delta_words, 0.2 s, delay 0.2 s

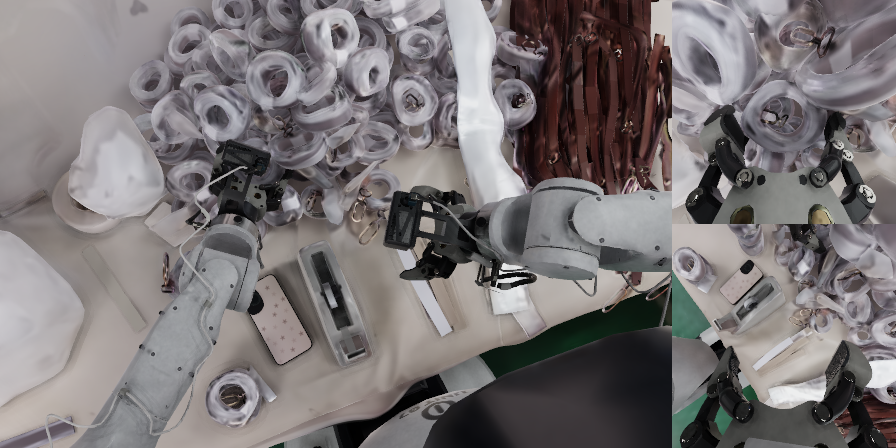R 107 771 150, -60 79 13, 21 0 98, 119. L -140 881 299, 11 47 88, 95 22 -24, 109. Camera 1002, 0 98 21, 100 0 0

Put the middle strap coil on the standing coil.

R right 0 open 1 L left 27 up 18 near 27 cw 1 close 39
